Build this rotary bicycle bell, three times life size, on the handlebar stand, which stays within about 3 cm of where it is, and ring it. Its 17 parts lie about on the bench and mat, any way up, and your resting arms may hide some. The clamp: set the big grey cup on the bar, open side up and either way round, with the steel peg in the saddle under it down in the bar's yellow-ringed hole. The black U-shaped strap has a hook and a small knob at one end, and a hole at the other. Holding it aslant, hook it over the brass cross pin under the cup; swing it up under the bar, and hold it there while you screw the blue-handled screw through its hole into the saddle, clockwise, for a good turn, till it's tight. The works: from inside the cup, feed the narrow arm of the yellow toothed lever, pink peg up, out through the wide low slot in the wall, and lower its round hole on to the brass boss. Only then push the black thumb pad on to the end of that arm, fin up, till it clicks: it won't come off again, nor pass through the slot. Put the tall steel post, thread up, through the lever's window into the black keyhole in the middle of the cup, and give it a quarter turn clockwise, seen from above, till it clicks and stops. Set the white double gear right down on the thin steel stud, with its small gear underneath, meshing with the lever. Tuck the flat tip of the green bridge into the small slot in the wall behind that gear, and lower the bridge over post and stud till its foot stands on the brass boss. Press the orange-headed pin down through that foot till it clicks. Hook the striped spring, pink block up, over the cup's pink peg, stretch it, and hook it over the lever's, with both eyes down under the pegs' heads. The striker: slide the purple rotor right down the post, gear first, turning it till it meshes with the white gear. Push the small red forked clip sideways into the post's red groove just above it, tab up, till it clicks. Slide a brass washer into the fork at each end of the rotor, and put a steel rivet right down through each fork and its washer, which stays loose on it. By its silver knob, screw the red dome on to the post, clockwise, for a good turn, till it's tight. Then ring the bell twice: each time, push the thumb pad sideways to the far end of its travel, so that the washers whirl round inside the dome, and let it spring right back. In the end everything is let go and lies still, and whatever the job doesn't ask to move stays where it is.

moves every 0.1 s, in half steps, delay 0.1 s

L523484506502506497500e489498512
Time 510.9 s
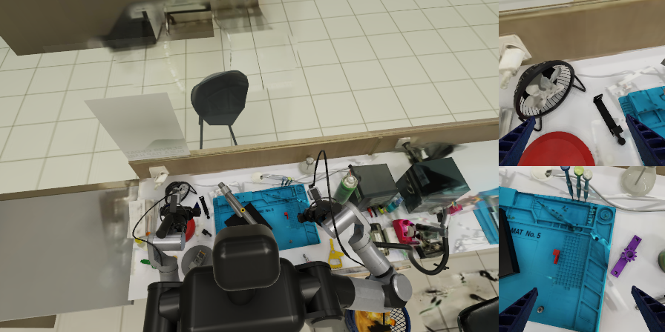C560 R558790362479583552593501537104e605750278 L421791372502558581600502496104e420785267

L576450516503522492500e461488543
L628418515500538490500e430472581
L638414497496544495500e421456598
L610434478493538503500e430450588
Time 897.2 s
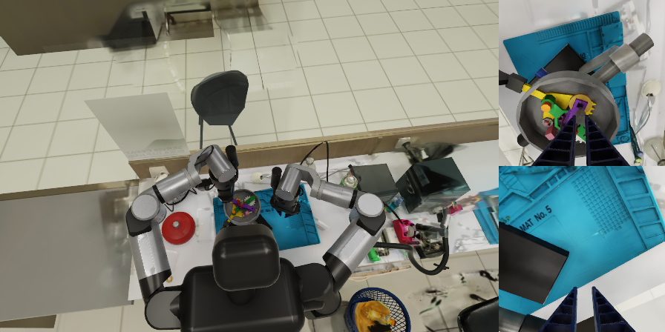C560 R529793355500600500592500460018e586713328 L474772367502600501505499600012e419702326

L501510498
L499512497
L501514496
L501516496
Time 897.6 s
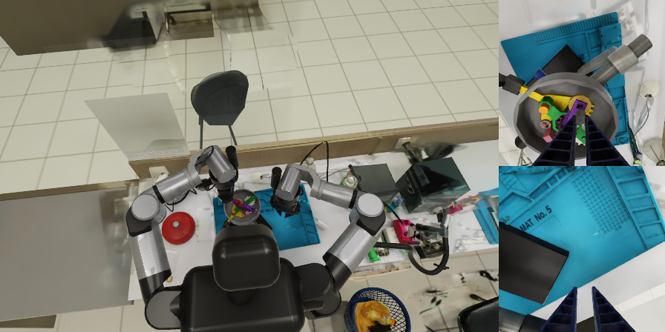C560 R529793355500600500592500460018e586713328 L474774367502600501505499600012e419703326

L502508497
hold
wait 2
L501504498
L501508498
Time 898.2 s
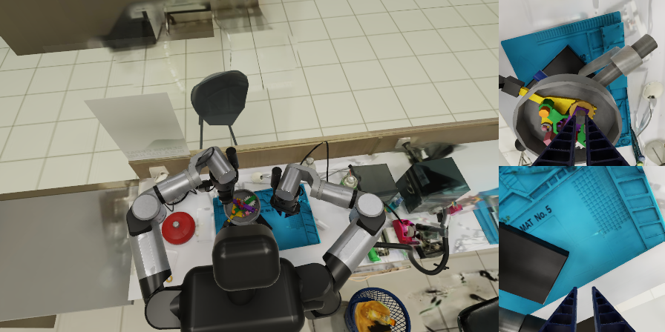C560 R529793355500600500592500460018e586713328 L474775367502600501505499600012e419703327

L501510498
L501508498
L502508497
L502508497
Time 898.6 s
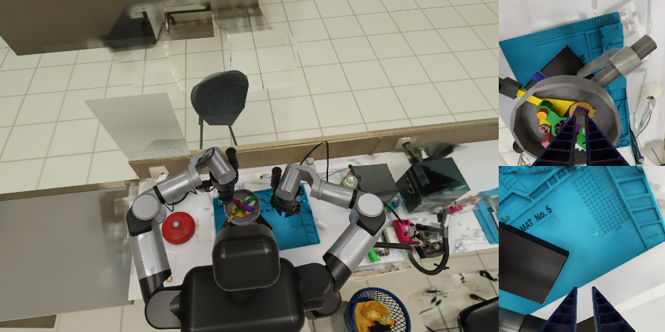C560 R529793355500600500592500460018e586713328 L473776368502600502504498600012e419704327

L503506495
L502506494
L502506494
L503506495
L503506495
L503506495
L503506495
L503506495
L503506495
L503506495
L503506495
R506504499500502500500e501500498 L503506495
R515512496499510494500e501502498 L503506495
R532524493496518488500e499506502 L503506495
R545534487495524482500e498508503 L503506495
R558540486497532476500e498508503 L503506495
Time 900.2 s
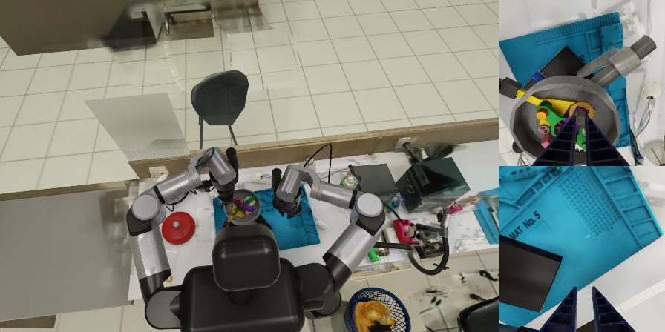C560 R535797354508600499586493450018e586714328 L473776368502600502504498600012e419704327

R568542481498538472500e496510502 L503506495
R578544478498540467500e496512502 L503506495
R585544475500542464500e495512504 L503506495
R590540472504544462500e496512502 L503506495
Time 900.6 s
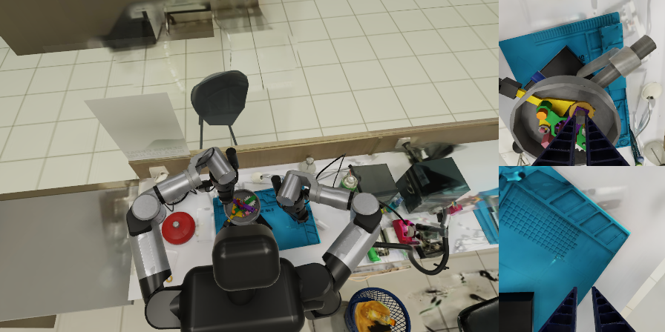C560 R550805350529595493563475427018e586716329 L473776368502600502504498600012e419704327

R594534472507542461500e499512502 L503506495
R591530473508540460500e496514502 L503506495
R589524473510538461500e496514502 L503506495
R585518475512532465500e500510500 L503506495
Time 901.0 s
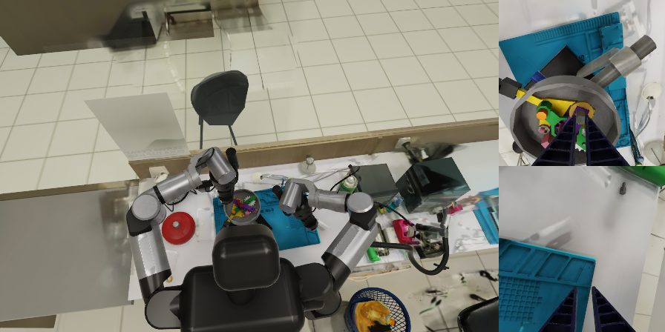C560 R569811345552584488530468410018e585718329 L473776368502600502504498600012e419704327

R579512477514528466500e501508498 L503506495
R567506480513524470500e500508500 L503506495
R553504483511518476500e500508500 L503506495
R540502488510512482500e500506500 L503506495
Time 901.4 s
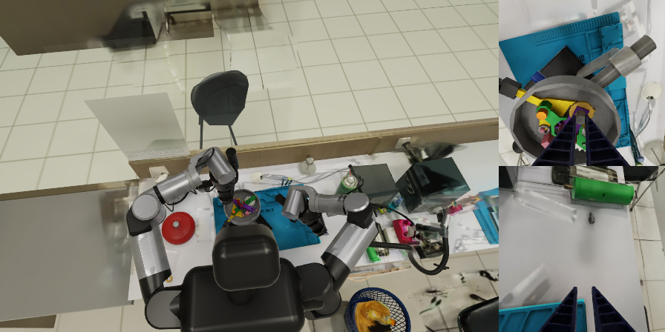C560 R583813342567573485507474404018e585720330 L473776368502600502504498600012e419704327

R523502491505506489500e500504500 L503506495
R511500495e500502500 L503506495
R502502497 L503506495
L503506495
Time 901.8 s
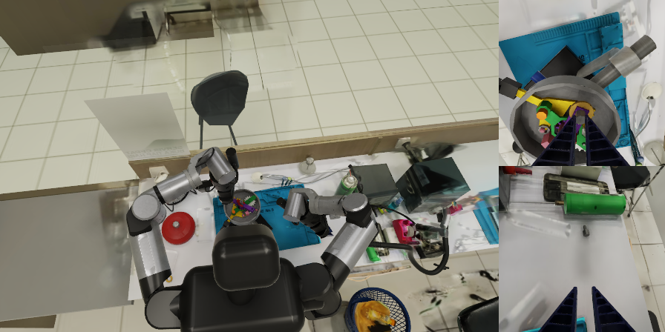C560 R586813341570570485503477403018e584721330 L473776368502600502504498600012e419704327

L503506495
L503506495
L503506495
L503506495
L503506495
L503506495
L503506495
L503506495
L503506495
L503506495
L503506495
R511508498503504495500e499508502 L503506495
R539530493511512483500e493528503 L503506495
R569554484519520469500e485550504 L503506495
R583562477526520462500e482564502 L503506495
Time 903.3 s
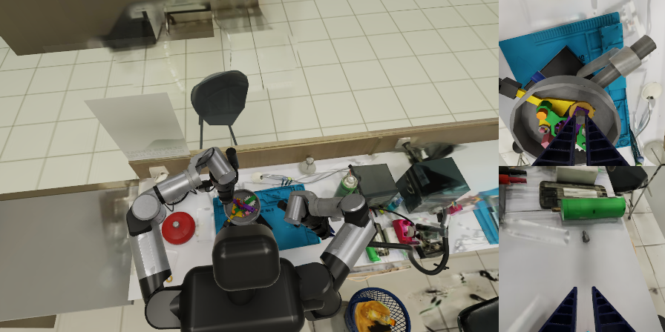C560 R595820340579560486490489401018e583727330 L473776368502600502504498600012e419704327

R578552478525512464500e482560498 L503506495
R553534483516506477500e488540497 L503506495
R522514493506502492500e497516498 L503506495
R504502501 L503506495
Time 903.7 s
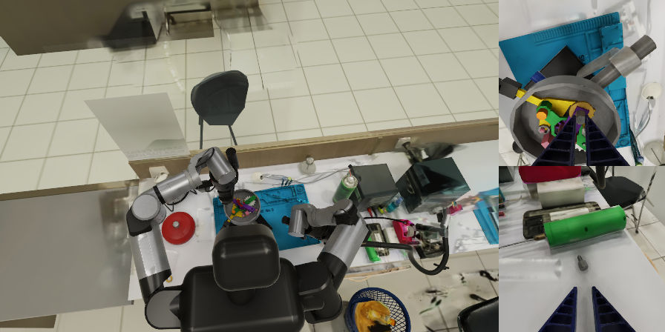C560 R604826337586550487485500401018e581734330 L473776368502600502504498600012e419704327

L503506495
L503506495
L503506495
L503506495
L503506495
L503506495
L503506495
L503506495
L503506495
L503506495
L503506495
L503506495
L503506495498502499537
L503506495498502499537
L499504497498500499529
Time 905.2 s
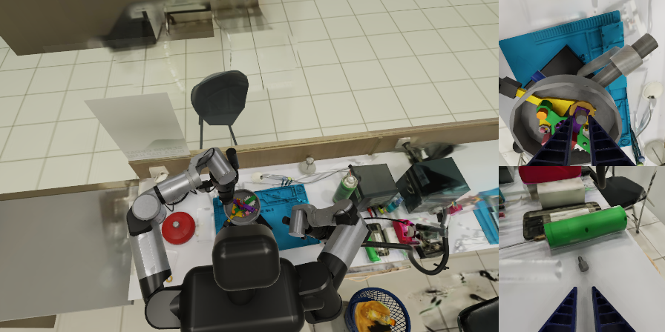C560 R604826337585550487485500401018e581734330 L474776367502600501505499600043e419704327

L498500499500500500510
hold
hold
hold
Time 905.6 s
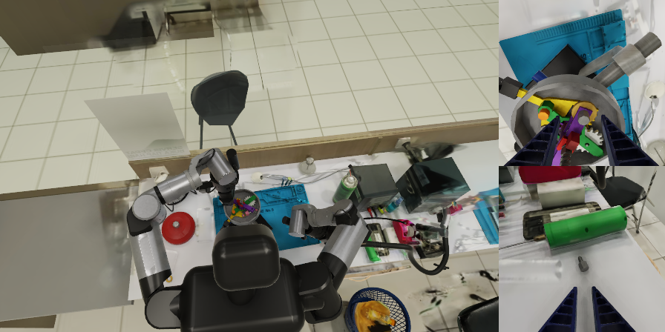C560 R604826337585550487485500401018e581734330 L473776367502600501506499600049e416703326

hold
L477478499500502500500
L456456494500504500500
L440468493500506500500
L436496490500508500500
L429512488497508501500
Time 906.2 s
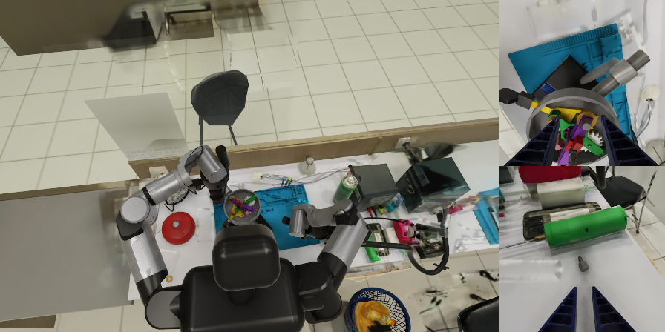C560 R604826337585550487485500401018e581734330 L462772366502600501509499600049e410701323

L457508492
L459510489500504500500
L444514483500506500500
L428518482499506502500
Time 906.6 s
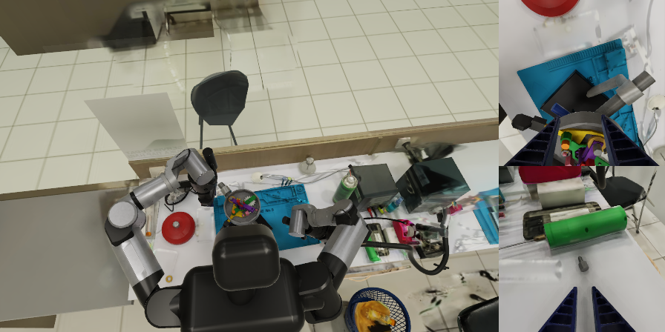C560 R604826337585550487485500401018e581734330 L451774363502600500513499599049e402702319

L460512487
L465516481500504500500
L454524468500506500500
L441530462499506502500
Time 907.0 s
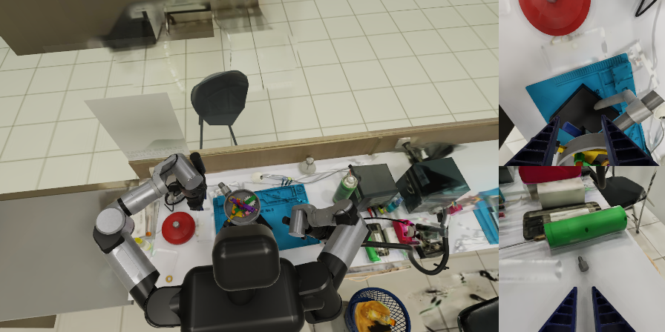C560 R604826337585550487485500401018e581734330 L441777359502600500516499599049e393703314

L466520475
L470522472500504500500
L464528461500506500500
L453536451499506502500
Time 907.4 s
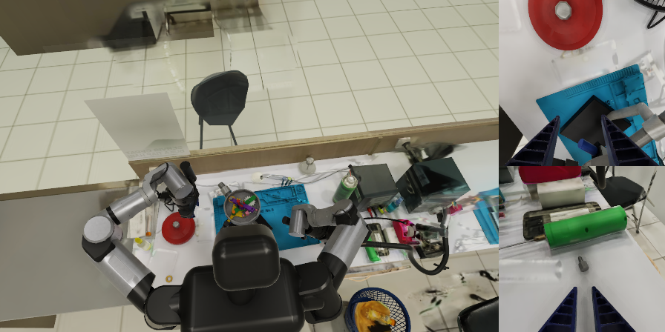C560 R604826337585550487485500401018e581734330 L433782353501600500520499598049e386704307

L474524468
L476524464
L472532456500504500500
L462540445497506501500
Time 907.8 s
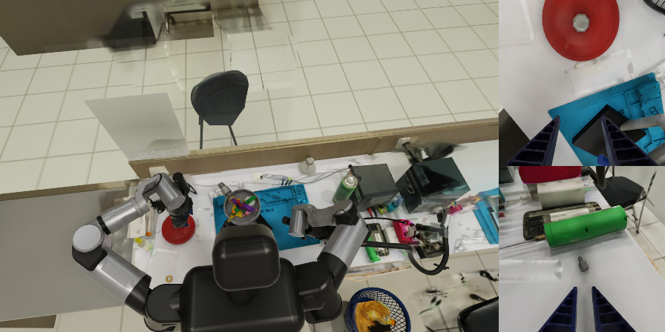C560 R604826337585550487485500401018e581734330 L427788345501600501522499598049e380704301

L479526464
L482524463
L477532455500504500500
L467542441
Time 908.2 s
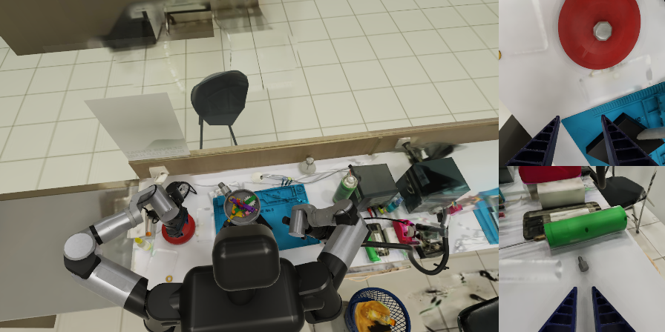C560 R604826337585550487485500401018e581734330 L421795335501600500525500597049e375705293

L483526462
L484526460500504500500
L478532454
L470540438497504501500
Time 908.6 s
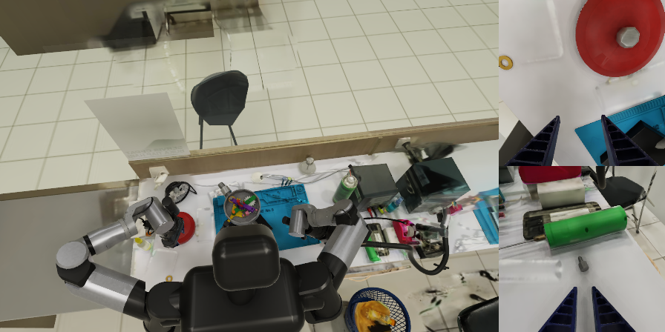C560 R604826337585550487485500401018e581734330 L418800328501600501527499596049e372705287

L484526463
L484526463
L478532454500504500500
L471540436
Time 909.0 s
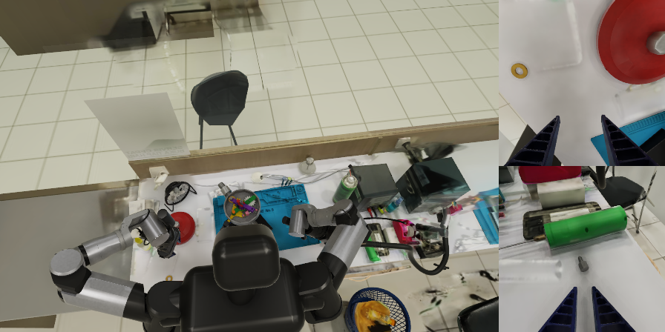C560 R604826337585550487485500401018e581734330 L413807318500600501529499596049e370704279

L484526460
L484526460497502501500
L478532454500504500500
L475538441
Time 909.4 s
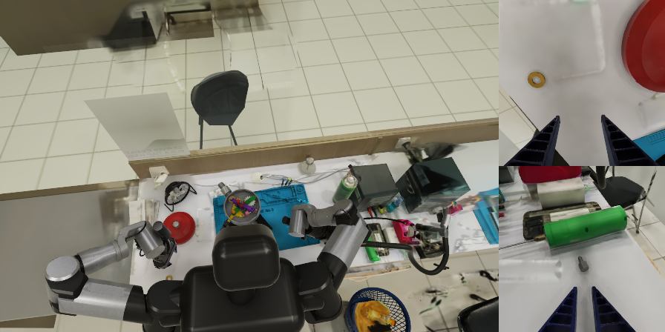C560 R604826337585550487485500401018e581734330 L408813309500600500531499595049e368704273

L484526460498502499500
L487520467
L486520471500502500500
L487520469
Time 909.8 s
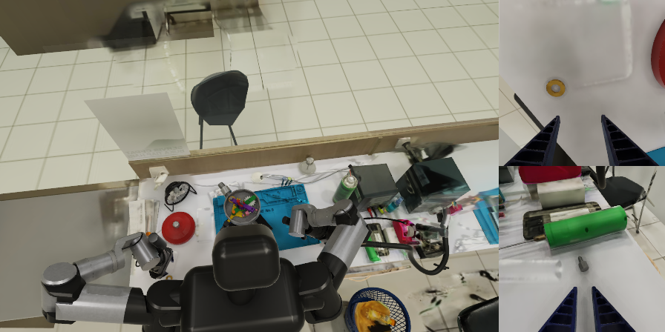C560 R604826337585550487485500401018e581734330 L406817304501600500532500595049e368703270

L490514476499502502500
L492512480
L494510484
L495508487
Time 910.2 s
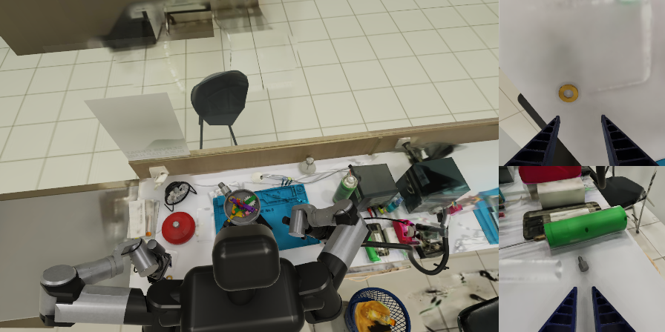C560 R604826337585550487485500401018e581734330 L404820300500600500533500595049e368703268

L493508488
L493508488
L493508488500502500500
L494506491
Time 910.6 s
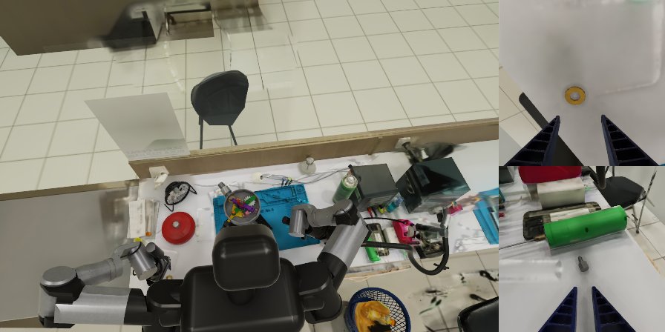C560 R604826337585550487485500401018e581734330 L403821298500600500533500594049e368703267

L497502493
hold
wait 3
L499520497
L499534497
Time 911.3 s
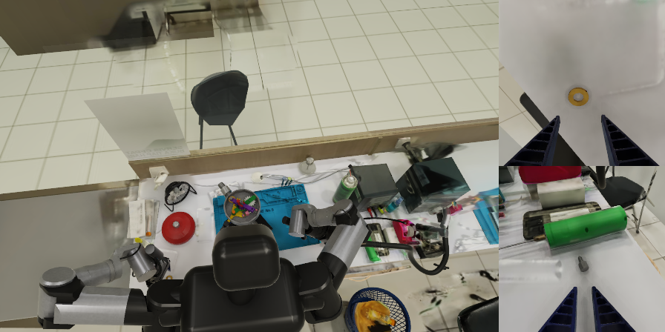C560 R604826337585550487485500401018e581734330 L403824297500600501534500594049e367704268

L499536494
L498528496
L499520497
L500516500499500502500
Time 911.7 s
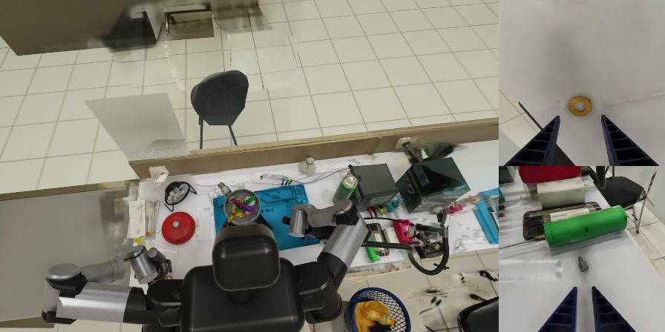C560 R604826337585550487485500401018e581734330 L403829296500600500534500594049e367708271

L500516500
L498516499
L498514499
L497514501
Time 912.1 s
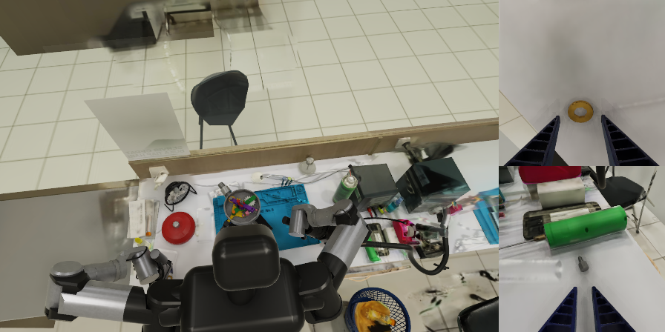C560 R604826337585550487485500401018e581734330 L403831296499600500534500594049e367710272

L500514500
L498510499
L500504500
L500504500
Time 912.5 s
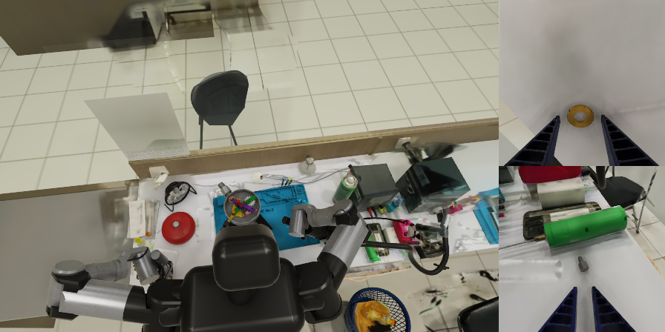C560 R604826337585550487485500401018e581734330 L403833296499600500534500594048e367711273

L500504500
L500504500
L500504500
L500504500
L500504500
L500504500
L500504500
L500504500
L500504500
L500504500
L500504500
hold
L500502500
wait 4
L500502500500500500460
L500502500500500500460
L498502499500500500465
L498502499500500500472
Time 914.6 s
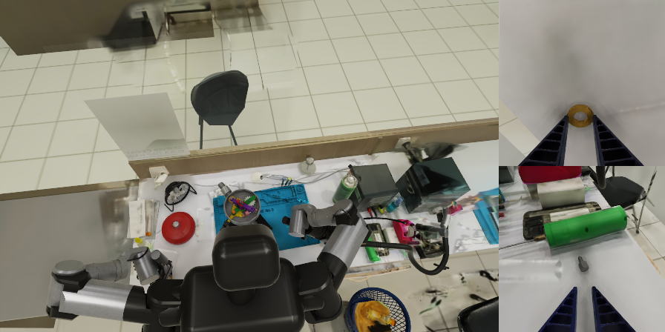C560 R604826337585550487485500401018e581734330 L403833296499600500534500594029e367711273

L498502499500500500472
L498502499499500502472
hold
hold
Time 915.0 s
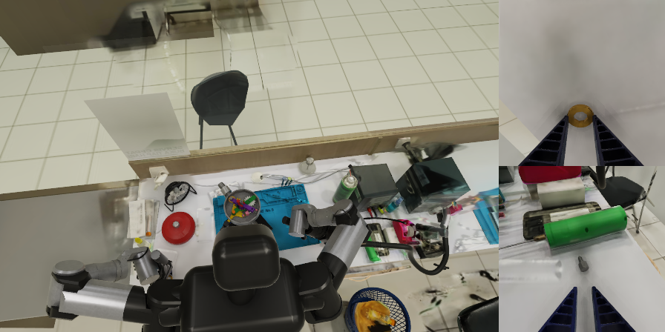C560 R604826337585550487485500401018e581734330 L403833296499600500534500594029e367710272

hold
hold
L502464501
L505426503
L527412531
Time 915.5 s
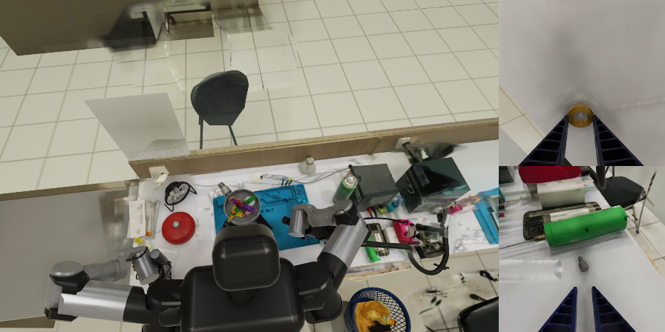C560 R604826337585550487485500401018e581734330 L404824296498600498533502594029e367707271

L548416547504504498490
L560418558504506498490
L561420559
L565420561504506498490
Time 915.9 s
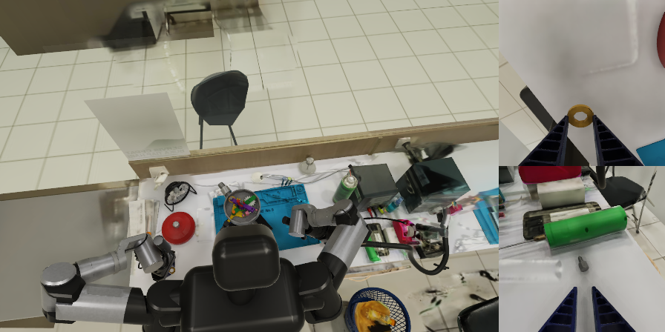C560 R604826337585550487485500401018e581734330 L414809304499600499534502594029e369702273

L564420563504506498490
L562420562
L562420565504504498490
L562420565504504498490
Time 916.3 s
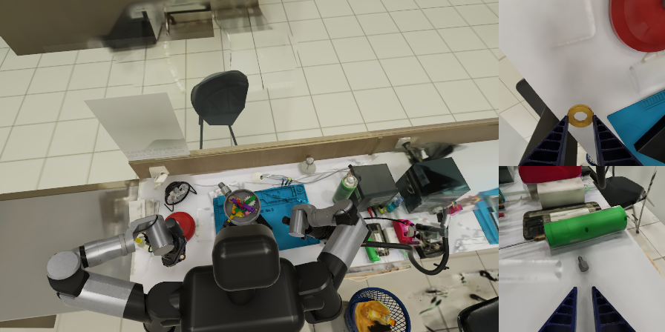C560 R604826337585550487485500401018e581734330 L427793315501600499537501593029e372701284

L564420563503504499490
L568424561
L570426560504504498490
L576430559
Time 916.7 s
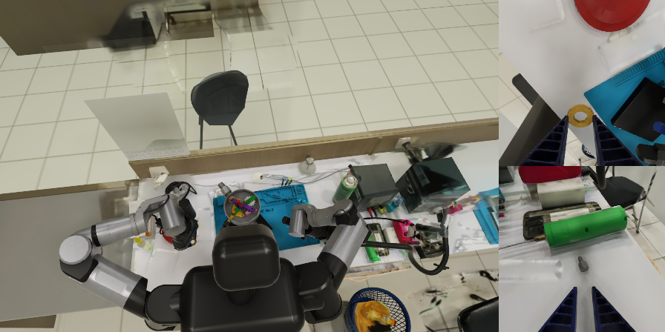C560 R604826337585550487485500401018e581734330 L440778326501600499540500592029e380699298

L581434558502504497490
L577450548
L566464538
L562470533501502498490
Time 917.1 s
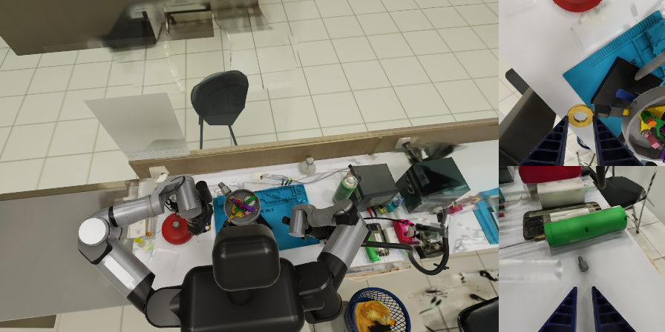C560 R604826337585550487485500401018e581734330 L456768336502600500541499591029e392697311

L540480523
L542486519
L559488521500502500490
L571486524501504498490
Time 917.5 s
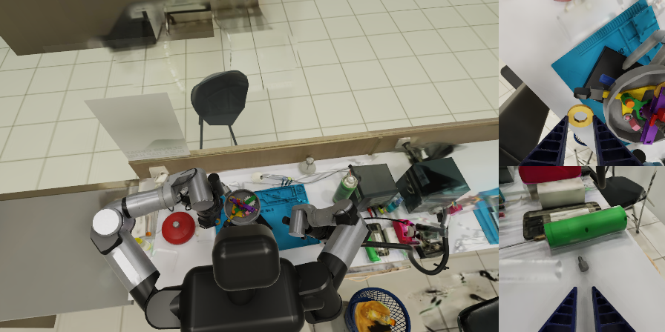C560 R604826337585550487485500401018e581734330 L465766340503600500543499590029e400696316

L541490518
L542496517500502500490
L558502518
L572504518499504497490
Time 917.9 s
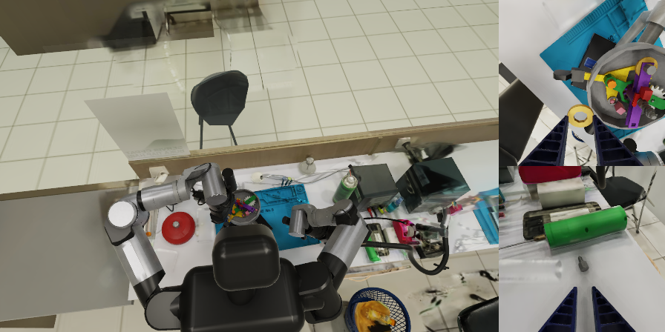C560 R604826337585550487485500401018e581734330 L478765344504600500545499589029e411696322

L544502513
L544502513
L561506517501502498490
L572508518
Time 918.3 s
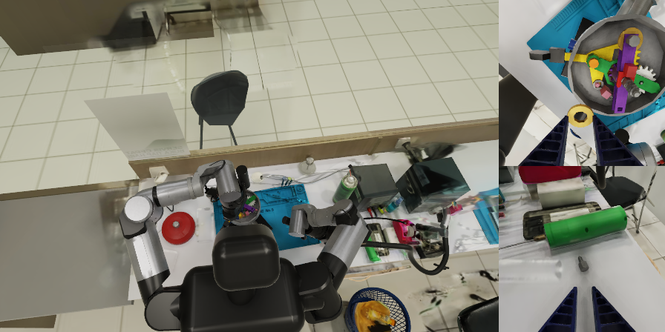C560 R604826337585550487485500401018e581734330 L487766346505600500546498589029e420697325

L544504513
L544506513500502500490
L552512516
L554512513501502498490
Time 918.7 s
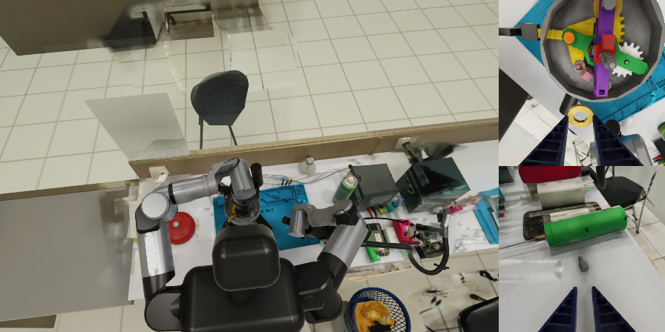C560 R604826337585550487485500401018e581734330 L498769349505600499547498588029e430699327

L543508515
L526504508
L508512506
L501520506
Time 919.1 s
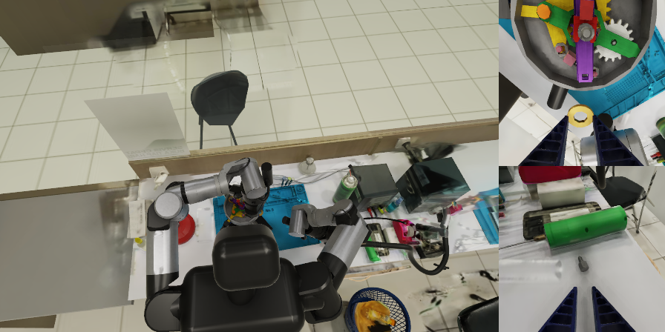C560 R604826337585550487485500401018e581734330 L503770351506600500547497588029e437701328

L501524503
L502520501
L502516501
L502514501
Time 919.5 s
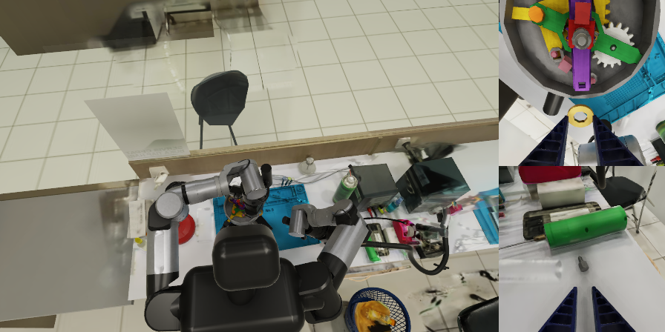C560 R604826337585550487485500401018e581734330 L503775351506600500547497588029e437703328

L502512501
L502514501
L502512501500502500490
L501508498
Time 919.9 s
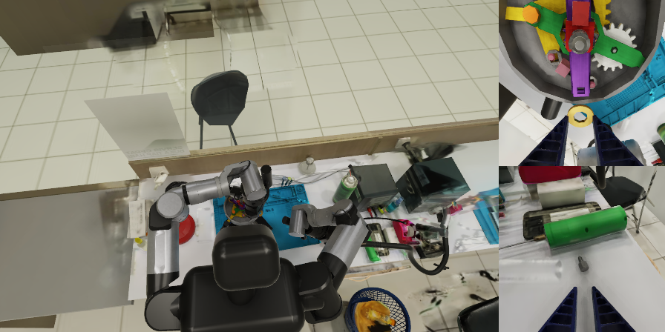C560 R604826337585550487485500401018e581734330 L503777352506600500548497588029e437704329

hold
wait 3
L498500503
L494500505
L491500506501498503490
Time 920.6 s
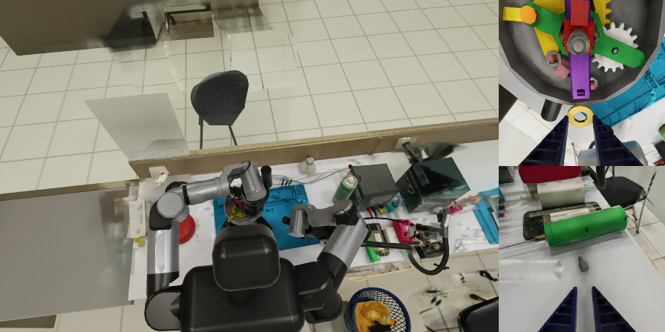C560 R604826337585550487485500401018e581734330 L503778352506600500548497588029e437704329

L490500508
L494498505
L498498503
L498498503
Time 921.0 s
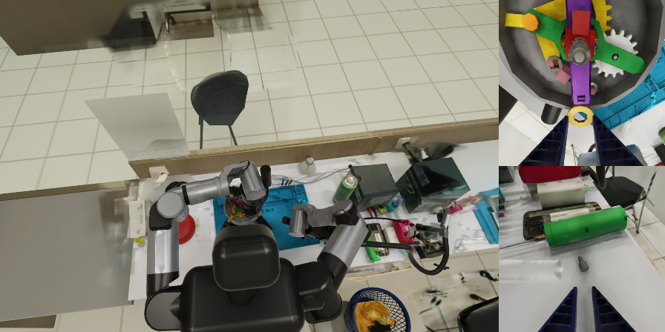C560 R604826337585550487485500401018e581734330 L502778353505600500547498588029e436704329

L498498503
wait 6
L499498502
L498498503
L496498502
L496500502501500503490
L497500501
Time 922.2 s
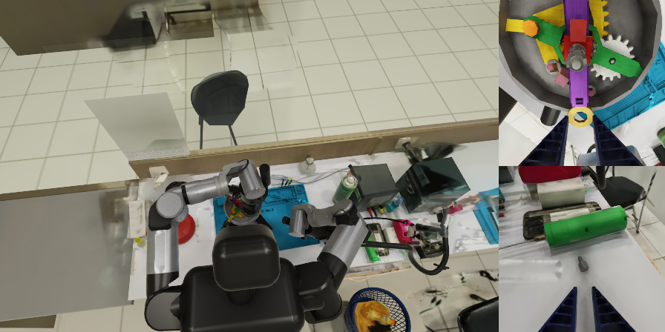C560 R604826337585550487485500401018e581734330 L501777354504600500547498588029e436704329

L497502501
L496502502
L496504502
L494504501
